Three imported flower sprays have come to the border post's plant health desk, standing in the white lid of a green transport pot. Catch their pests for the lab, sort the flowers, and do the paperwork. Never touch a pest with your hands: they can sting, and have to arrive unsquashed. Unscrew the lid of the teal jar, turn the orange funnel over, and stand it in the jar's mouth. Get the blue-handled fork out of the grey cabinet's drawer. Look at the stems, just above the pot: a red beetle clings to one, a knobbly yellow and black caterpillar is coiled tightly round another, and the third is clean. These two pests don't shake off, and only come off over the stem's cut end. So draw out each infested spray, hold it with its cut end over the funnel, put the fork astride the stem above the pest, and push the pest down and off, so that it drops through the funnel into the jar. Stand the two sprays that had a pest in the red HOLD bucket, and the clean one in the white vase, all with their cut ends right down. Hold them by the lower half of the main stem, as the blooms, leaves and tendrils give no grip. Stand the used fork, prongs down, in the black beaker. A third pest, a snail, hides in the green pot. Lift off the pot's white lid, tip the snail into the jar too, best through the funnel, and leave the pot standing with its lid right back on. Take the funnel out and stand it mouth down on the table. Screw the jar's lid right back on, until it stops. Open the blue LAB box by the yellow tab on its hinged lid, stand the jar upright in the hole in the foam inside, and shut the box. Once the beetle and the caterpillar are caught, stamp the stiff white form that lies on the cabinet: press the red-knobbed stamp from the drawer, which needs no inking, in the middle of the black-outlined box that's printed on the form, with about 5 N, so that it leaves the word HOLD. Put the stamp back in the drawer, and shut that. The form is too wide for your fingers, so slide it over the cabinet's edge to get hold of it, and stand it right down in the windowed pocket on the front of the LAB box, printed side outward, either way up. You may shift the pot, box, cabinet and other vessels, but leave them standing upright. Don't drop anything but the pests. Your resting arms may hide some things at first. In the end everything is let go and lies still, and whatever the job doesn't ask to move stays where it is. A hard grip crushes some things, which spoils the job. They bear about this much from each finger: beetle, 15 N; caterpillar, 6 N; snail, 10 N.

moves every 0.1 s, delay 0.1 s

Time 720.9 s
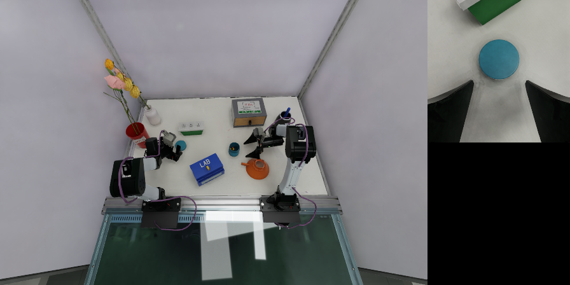C560 R540724366402521495503489401085 L439733373543554572586500449086

L503493505504503500500
L503492505504503500500
L503493505504502500500
L502493505503502500500
L502493505503502500500
L502494504503502500500
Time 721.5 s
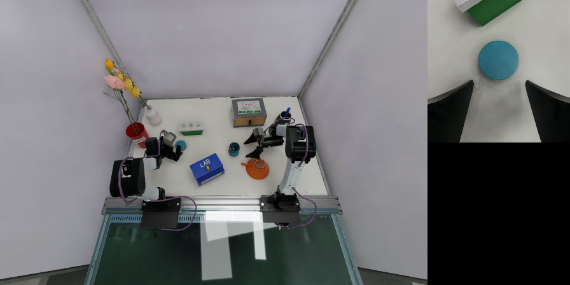C560 R540724366402521495503489401085 L439733373544553572585500448086

L502494503503502499500
L502495503503502499500
L502495503503501500500
L502496503
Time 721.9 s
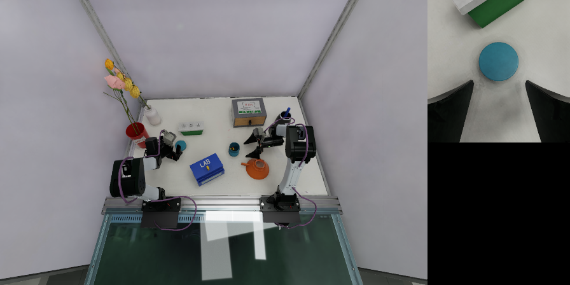C560 R540724366402521495503489401085 L440732373544553572585500448086

L501496502
L501496502
L500497502
L501497502
L501497502
L500497502
L500497502
R500500501 L500497502
R501501503502500498500 L500497502
R501501504503500498500 L500497502
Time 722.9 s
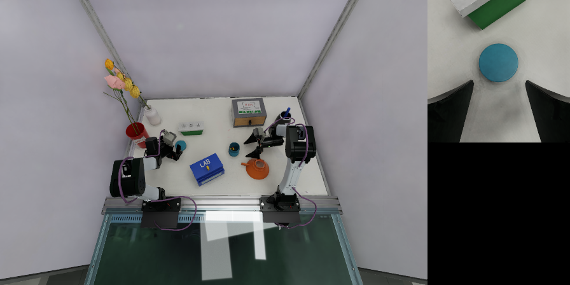C560 R540724366402521495503490401085 L440732374545552573585501447086

R501501503502500498500 L500497501
L500498501
hold
hold
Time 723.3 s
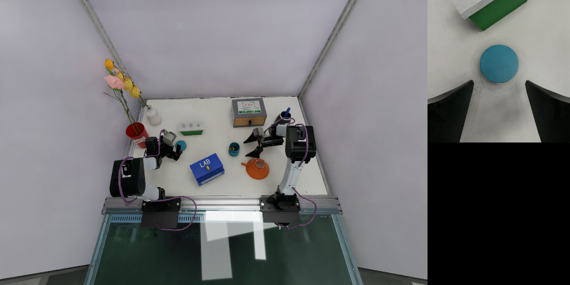C560 R540725368402521496502493400085 L440732374545552573585501447086

R501500498
R501500498
hold
hold
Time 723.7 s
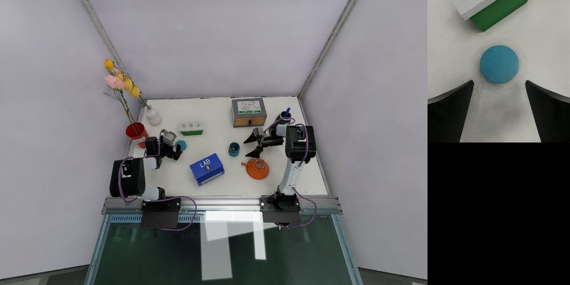C560 R540725368402521496502492400085 L440731374545551573585501447086

hold
hold
hold
L499498498494489498500
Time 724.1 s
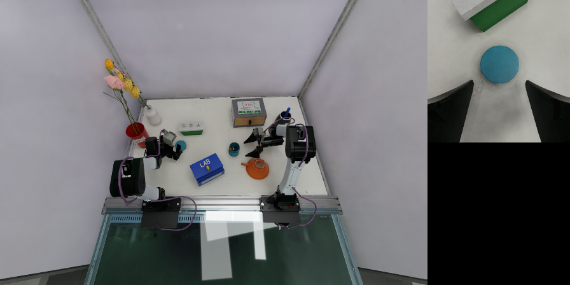C560 R540725367402521496502491400085 L440731374545551573585502447086

L498496497488478497500
L499493497486465496500
L498494499485454496500
L496499500486447497500
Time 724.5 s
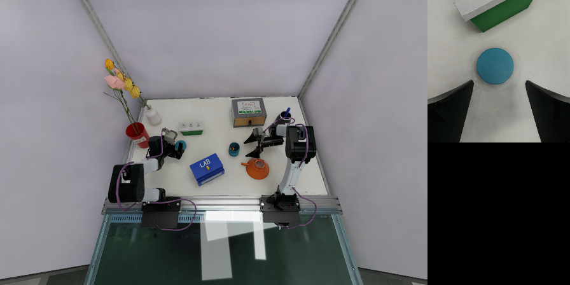C560 R541725367403522496502492400085 L443729374536555576591497459086

L492503500487441499500
L491503498491438502500
L490501497495436506500
L490502493498437510500
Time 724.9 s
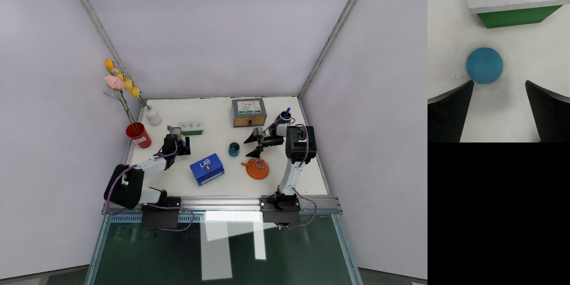C560 R541725367403522496502492400085 L450727374506562578600492499086

L487502489500437513500
L479505488502444514500
L473507489503451514500
L458511491503464514500
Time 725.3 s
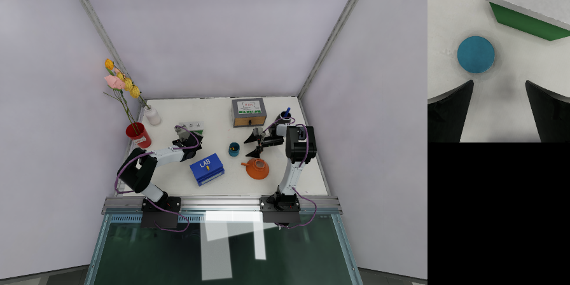C560 R541725367403522496502492400085 L457729374468565569590497544086

L450513495503475514500
L457507496502485512500
L466503496502490511500
L476502494501493510500
